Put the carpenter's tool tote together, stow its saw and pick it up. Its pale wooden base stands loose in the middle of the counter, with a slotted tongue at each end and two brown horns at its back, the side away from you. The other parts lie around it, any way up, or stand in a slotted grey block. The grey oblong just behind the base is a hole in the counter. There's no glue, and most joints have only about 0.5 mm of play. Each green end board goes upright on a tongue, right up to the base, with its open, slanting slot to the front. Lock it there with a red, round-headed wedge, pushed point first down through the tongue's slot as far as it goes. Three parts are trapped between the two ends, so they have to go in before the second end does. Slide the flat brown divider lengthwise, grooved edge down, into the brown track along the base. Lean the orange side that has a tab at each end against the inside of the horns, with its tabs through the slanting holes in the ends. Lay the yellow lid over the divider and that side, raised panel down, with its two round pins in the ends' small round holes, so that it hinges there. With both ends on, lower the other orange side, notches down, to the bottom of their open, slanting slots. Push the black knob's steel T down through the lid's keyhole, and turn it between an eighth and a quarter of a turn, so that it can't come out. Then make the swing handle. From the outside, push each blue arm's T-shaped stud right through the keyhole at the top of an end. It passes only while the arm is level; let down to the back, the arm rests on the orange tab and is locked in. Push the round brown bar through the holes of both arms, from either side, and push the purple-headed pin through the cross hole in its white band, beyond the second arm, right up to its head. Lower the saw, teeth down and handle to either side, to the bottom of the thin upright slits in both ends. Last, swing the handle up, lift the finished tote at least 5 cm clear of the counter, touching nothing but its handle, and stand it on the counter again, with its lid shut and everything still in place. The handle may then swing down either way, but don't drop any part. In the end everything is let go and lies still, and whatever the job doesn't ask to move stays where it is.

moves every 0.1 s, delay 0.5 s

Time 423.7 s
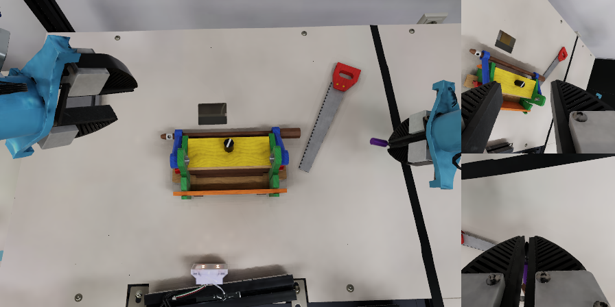C570 R570638302476595518485515402004 L464595302553569550560428535048

R462467520515496509497 L528490505489498489500
R471472516512497507497 L521494503491499492500
R471471514512497508497 L523494503491499492500
R468469514512497509497 L525493503490498492500
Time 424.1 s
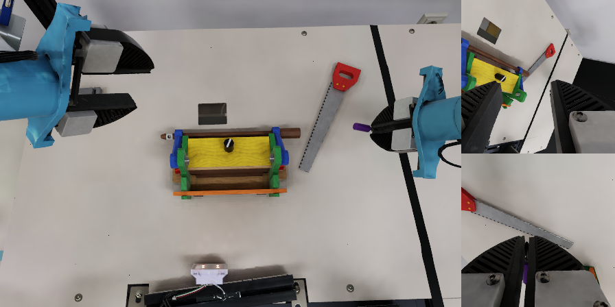C570 R560633307467591527488524404004 L471591305558566547551425543048

R462464515514496510497 L530491504488498490500
R471470512512497508497 L523494501490499492500
R472468510512497508497 L523495501490499492500
R470465510513497509497 L526495501489499492500
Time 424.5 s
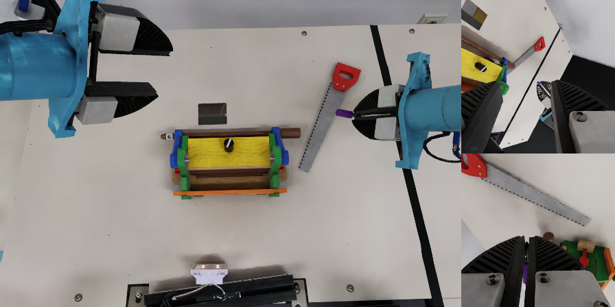C570 R551627311459585534489532406004 L478587307563564544541425551048

R464461510514497510497 L531494502487499491500
R472468508511497508497 L524496500490500493500
R473467505511498509497 L527499500489500493500
R471463504512497510497 L532500500488500493500
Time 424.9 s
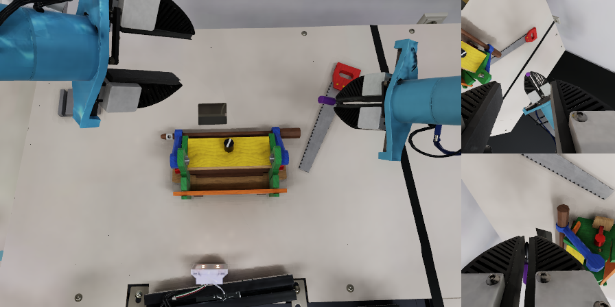C570 R541621314450578539489539409004 L485584309567562540532426559048

R469459504513497511497 L536500501487500492500
R474465503511498509497 L529502500489500494500
R478468502509498508497 L517503498493500497500
R482470501509499507497 L508502497497501499500
